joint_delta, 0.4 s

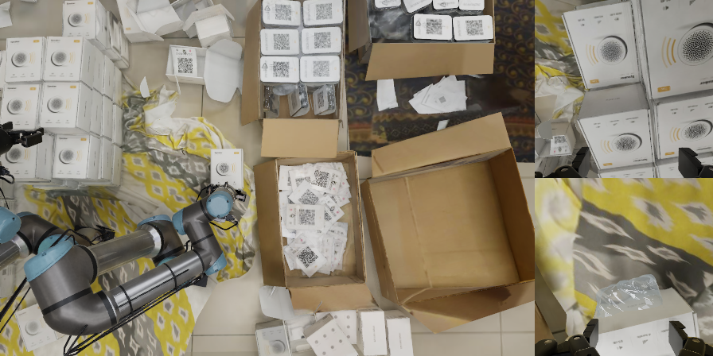R joints 37 -113 147 -130 -78 -49, 321 -313 101, 22 6 -97, 5 100 7, 73. L joints 72 -126 111 -103 -81 -15, 375 263 441, 49 1 -87, 1 100 2, 88. Camera 250 -476 1529, 10 2 -100, 18 -98 0

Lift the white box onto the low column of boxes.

R538589430505478786501
